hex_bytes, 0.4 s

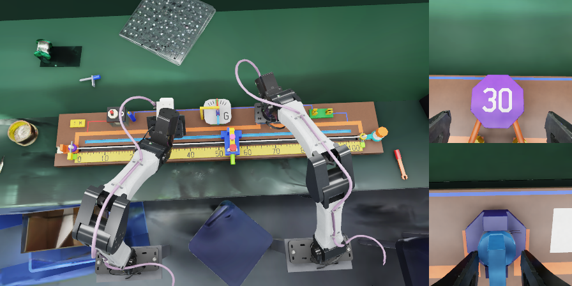R 182 1020 385, 2 98 21, 100 -3 4, 32. L -159 985 365, -4 71 71, 100 1 5, 69. Camera 1084, 0 96 27, 100 0 0

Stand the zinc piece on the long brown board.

82380E736805801807A3D8008008008008008003C9
